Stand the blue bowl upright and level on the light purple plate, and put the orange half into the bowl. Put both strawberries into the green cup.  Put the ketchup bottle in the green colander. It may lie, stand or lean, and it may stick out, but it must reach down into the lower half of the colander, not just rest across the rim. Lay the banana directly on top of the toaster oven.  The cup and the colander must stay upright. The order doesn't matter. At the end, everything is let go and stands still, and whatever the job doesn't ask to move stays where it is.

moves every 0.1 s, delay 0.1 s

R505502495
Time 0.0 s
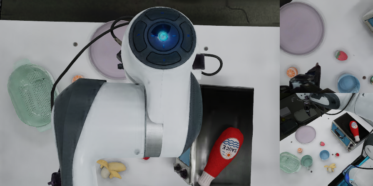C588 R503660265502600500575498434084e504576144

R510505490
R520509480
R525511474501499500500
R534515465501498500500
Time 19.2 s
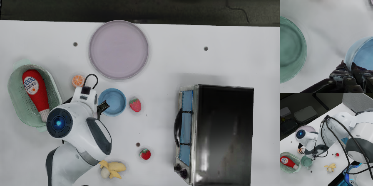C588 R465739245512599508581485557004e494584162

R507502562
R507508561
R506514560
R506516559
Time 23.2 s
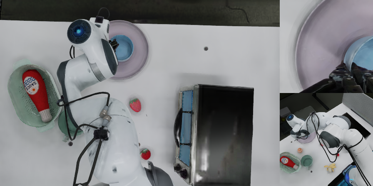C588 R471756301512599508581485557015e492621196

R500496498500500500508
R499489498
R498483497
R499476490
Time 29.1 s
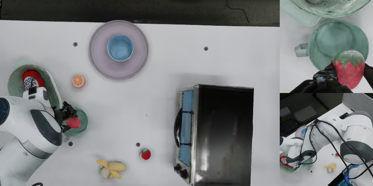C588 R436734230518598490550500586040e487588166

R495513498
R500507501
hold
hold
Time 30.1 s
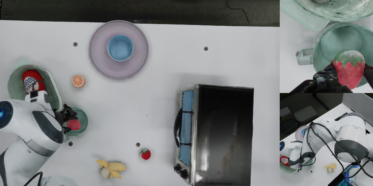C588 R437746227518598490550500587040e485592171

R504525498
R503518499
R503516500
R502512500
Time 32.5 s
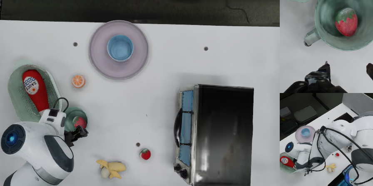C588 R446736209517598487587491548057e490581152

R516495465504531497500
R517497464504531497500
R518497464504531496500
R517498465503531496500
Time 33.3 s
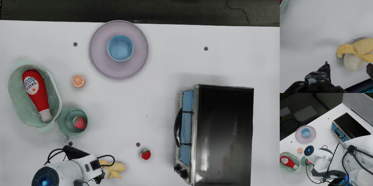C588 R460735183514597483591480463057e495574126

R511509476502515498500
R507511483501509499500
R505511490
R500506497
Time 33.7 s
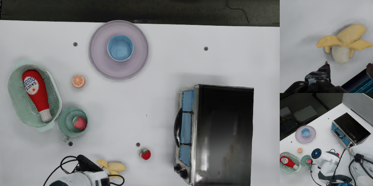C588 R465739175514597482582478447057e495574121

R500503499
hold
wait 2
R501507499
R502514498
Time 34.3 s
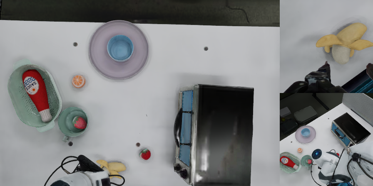C588 R465741175514597482582479446057e494574125

R503524497500499500500
R504528497
R504527496
R503524496
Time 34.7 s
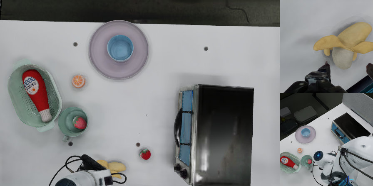C588 R466751173514597482582478447057e492576136

R502519497
R502516498
R502511499
R501508500
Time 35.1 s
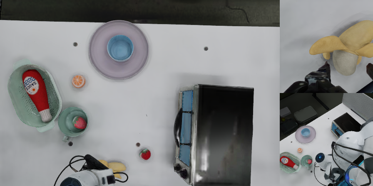C588 R467758172514597482582479447057e491578146

R500504500500500500460
R500503500500500500460
R500501500500500500460
R500501500500500500460
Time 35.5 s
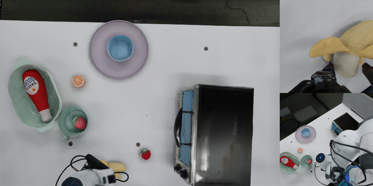C588 R467759172514597482582479447035e491579149

R500501500500500500466
R500501500500500500471
R500501500500500500471
R500500500500500500471
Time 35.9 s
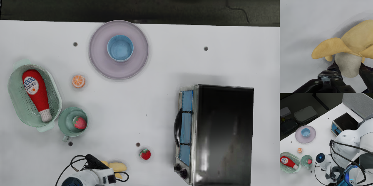C588 R467759172514597482582479447030e491579148

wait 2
R499492502
R497484503
R497467506
R498458508
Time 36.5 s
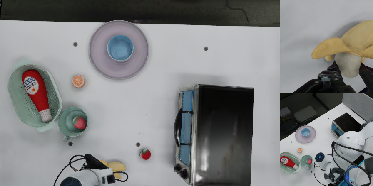C588 R466753173514598483582479447030e492577138

R502446513499501500490
R505440515499502500490
R514437517499503501490
R521439516499504501490
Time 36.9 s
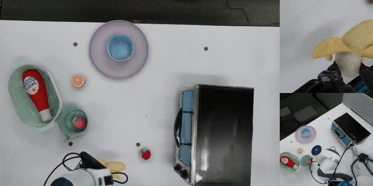C588 R468728181513598483581479444030e497575113

R535447515499504500490
R544453516499504500490
R553463514499504500490
R558469513500503500490
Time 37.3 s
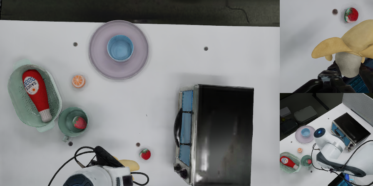C588 R483710187511598481577479440030e500578098

R562476510500503500490
R562478508499504500490
R564482505499504500490
R564484505499503500490
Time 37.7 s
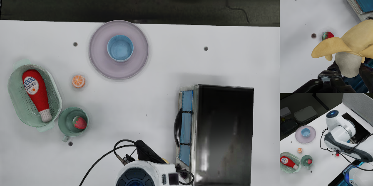C588 R512699193510598481572479434030e499579096

R564489501500503500490
R565491500499503500490
R565493498499503500490
R566494499500504500490
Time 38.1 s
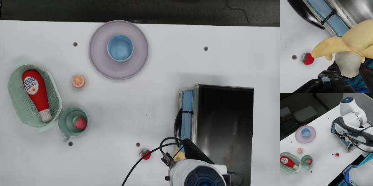C588 R540695193509597480569479430030e500577101

R560498499
R553500498500501500490
R541505499
R534508499499501500490
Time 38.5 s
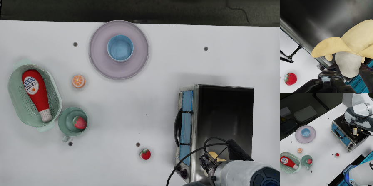C588 R561695193509598480566479428030e503575109

R519511498
R509511498
R501506499
hold
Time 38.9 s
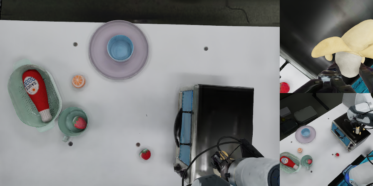C588 R569700192509597479566478428030e506574115

hold
hold
R500505500
R500512500
R500516500
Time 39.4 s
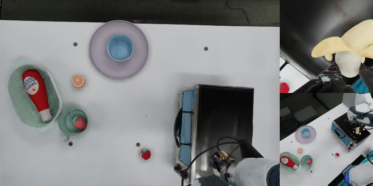C588 R569701192509597479566479428030e506574116

R501516500
R501510500
R500508500
R500504500
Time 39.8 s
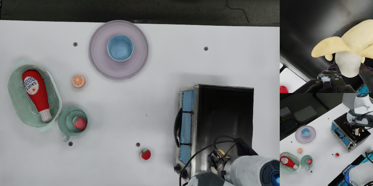C588 R569706192509597479566479428030e507574118

hold
hold
hold
R500500500500500500523
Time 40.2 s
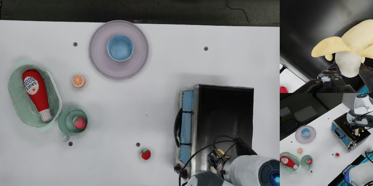C588 R569707192509597479566479428029e507574118

R500500500500500500524
R500499501500500500523
R500497501500500500515
R499490502500500500507
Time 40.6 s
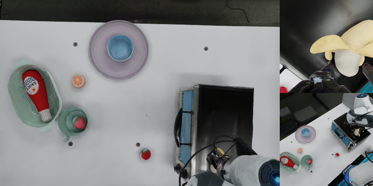C588 R569707193509597479566479428050e507574118

R497484503
R495471505
R494464507
R485465508500499501500
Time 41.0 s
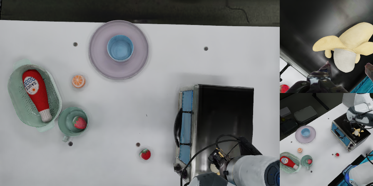C588 R569696195509597479566478428053e506574115

R476472508500497502500
R464484506499489504516
R459490505498482505516
R458495505498475506513
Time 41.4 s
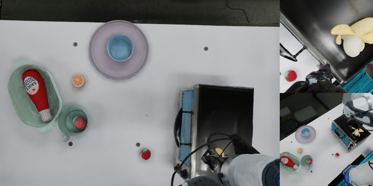C588 R556688198509597479577480440065e504575109

R460497504498471507500
R461500503498471508500
R461501503498471508500
R461506503498471508500
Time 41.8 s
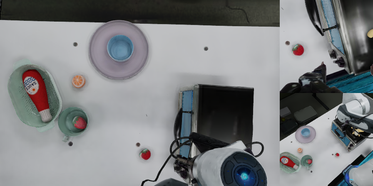C588 R540688200508598480597488481068e505576106

R462508502498471508500
R465516501499471507500
R468521501499471507500
R473528498499471508500
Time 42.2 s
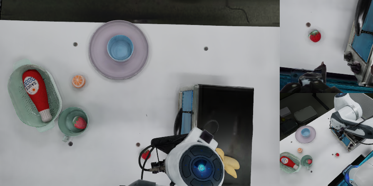C588 R525694200507598480597498526068e507576106

R477531498499471508500
R482534498499470508500
R484535498499470507500
R489536498499471507500
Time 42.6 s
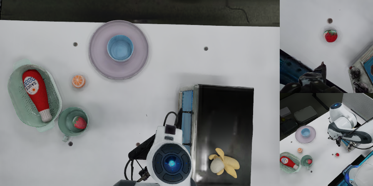C588 R518706199505598481578508562068e509575109

R491537497499471507500
R493538496499471507500
R493537497499470507500
R495537497499471507500
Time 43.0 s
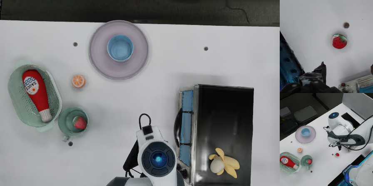C588 R514723197504598481536517592068e510574119

R496537497500471506500
R498536496500474506500
R498535495500477506500
R499533496500484504500
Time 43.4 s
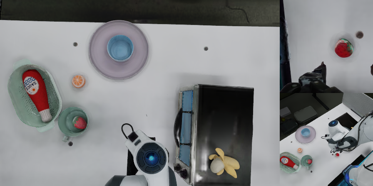C588 R513738195503598481495519598068e509575132

R498531497500490503500
R497523497500495501500
R499515499
R499506500
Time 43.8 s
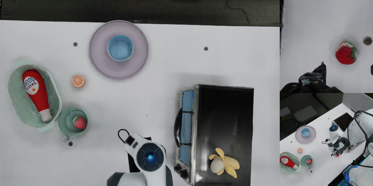C588 R513748194504598482486519597068e506576142

R499502500
hold
hold
R495507498501500502500
R491514497503500503500
